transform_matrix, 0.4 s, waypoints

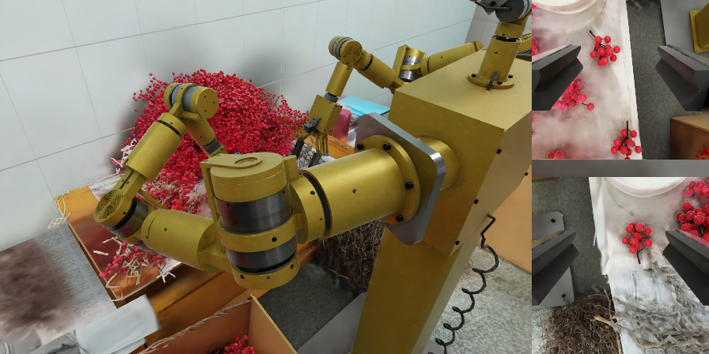R 413 -57 89, 6 40 -91, 99 -14 0, 72. L 405 184 96, -5 -41 -91, -99 13 -1, 64. Camera -253 667 767, 61 -52 -60, -65 -76 0
right matrix: 0.124 0.991 0.056 0.413 0.904 -0.137 0.404 -0.057 0.408 0.001 -0.913 0.089; gripper: 0.072
left matrix: -0.125 -0.991 -0.049 0.405 -0.902 0.134 -0.409 0.184 0.412 -0.007 -0.911 0.096; gripper: 0.064

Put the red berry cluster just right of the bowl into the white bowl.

right matrix: 0.121 0.991 0.051 0.432 0.904 -0.132 0.406 -0.044 0.410 -0.003 -0.912 0.017
left matrix: -0.125 -0.991 -0.051 0.405 -0.902 0.134 -0.410 0.184 0.413 -0.005 -0.911 0.096; gripper: 0.066
